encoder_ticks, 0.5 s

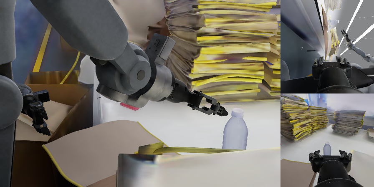R joints -61 -13 -26 115 84 20 6, 443 -421 228, 85 18 -50, 21 -98 0, 88. L joints 87 -53 0 -72 -63 31 69, 165 56 28, 12 -99 -3, -6 -4 100, 57. Camera -80 -1118 603, 41 83 -37, 90 -44 0
1357,1897,1754,3353,3002,2276,2116,88,3038,1447,2050,1233,1333,2399,2833,57

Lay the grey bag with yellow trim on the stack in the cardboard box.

1357,1896,1754,3353,3002,2276,2116,90,2970,1420,2133,1313,1326,2407,2866,55
